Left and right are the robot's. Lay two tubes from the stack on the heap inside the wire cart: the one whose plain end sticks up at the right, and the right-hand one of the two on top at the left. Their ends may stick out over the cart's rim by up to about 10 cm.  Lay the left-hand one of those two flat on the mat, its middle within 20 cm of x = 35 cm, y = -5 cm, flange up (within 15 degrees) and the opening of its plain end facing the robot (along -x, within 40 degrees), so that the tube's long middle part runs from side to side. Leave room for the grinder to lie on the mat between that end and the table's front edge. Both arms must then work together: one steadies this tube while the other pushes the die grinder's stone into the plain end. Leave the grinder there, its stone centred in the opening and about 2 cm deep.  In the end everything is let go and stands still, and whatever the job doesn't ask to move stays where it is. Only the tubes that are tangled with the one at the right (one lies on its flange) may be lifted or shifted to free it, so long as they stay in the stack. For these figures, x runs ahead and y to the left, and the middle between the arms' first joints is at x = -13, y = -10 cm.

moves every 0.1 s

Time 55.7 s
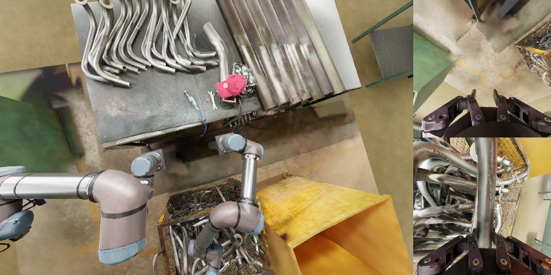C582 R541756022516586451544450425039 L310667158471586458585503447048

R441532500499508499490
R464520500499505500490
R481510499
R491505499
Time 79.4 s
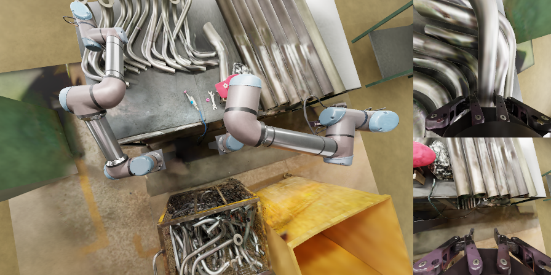C582 R683662287522596519596475514052 L332731435467593517407465514040

L513438498
L515428497
L516423497
L517420497
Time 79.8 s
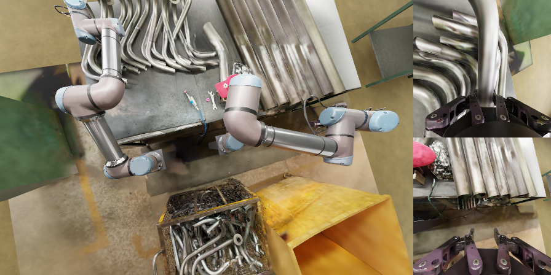C582 R683662287522596519596475514052 L336717434467593517407465514040

L515428497
L513435497
L509452498
L506467499
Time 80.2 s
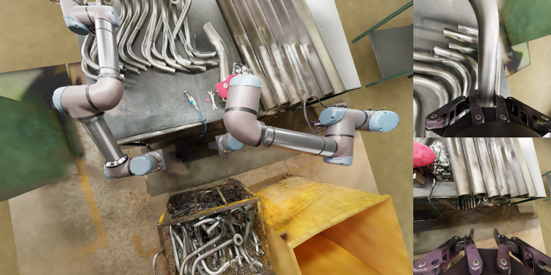C582 R683662287522596519596475514052 L339703433467593517407465514040

L504478500
L502486500
L501489500
L501492500
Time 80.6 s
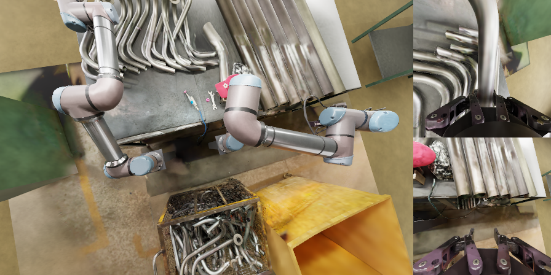C582 R683662287522596519596475514052 L339699433467593518407465513040

L500495500
L500498500
hold
hold
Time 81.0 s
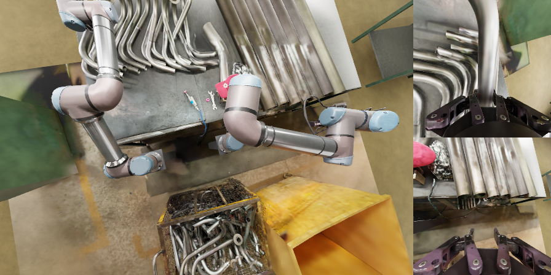C582 R683662287522596519596475514052 L339698433467593518407464513040

L500503500
L500503500
L500503500
L500502500
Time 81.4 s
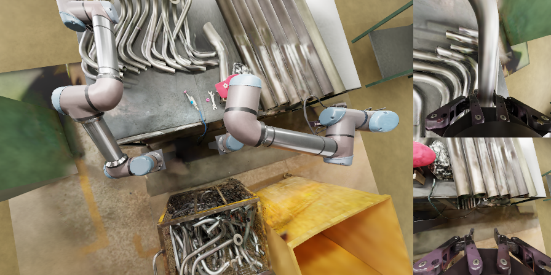C582 R683662287522596519596475514052 L339698433467593518407464513040

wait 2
L506502500499502499490
L521505500498507498490
L545508498496514496490
L575511495494524494490
L603512488493533491490
